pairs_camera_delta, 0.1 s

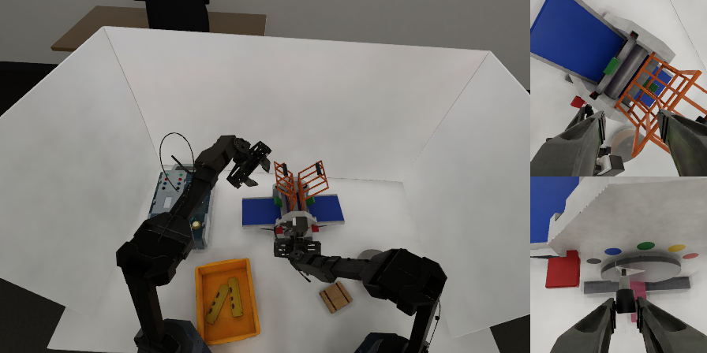R 97 226 963, -6 -8 99, 100 0 6, 15. L -12 1 861, 38 40 83, 66 -75 6, 44. Camera 980, 3 -62 -78

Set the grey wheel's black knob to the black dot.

R: position x=-11 y=+18 z=+7 rotation rx=-1.0 ry=-0.6 rz=-1.5 grip=-15 | L: position x=+21 y=-28 z=-32 rotation rx=+11.7 ry=+0.3 rz=+18.1 grip=-2
